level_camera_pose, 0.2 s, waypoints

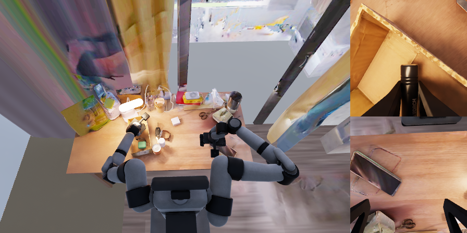R 184 1111 464, 0 100 -2, -100 0 1, 89. L -260 1304 684, 13 88 45, 74 21 -63, 20. Camera 1344, -2 86 51, 100 2 0
R546778366500600498400500501089 L435826421513588545574521437020

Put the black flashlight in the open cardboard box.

L435828421512588546574523437000
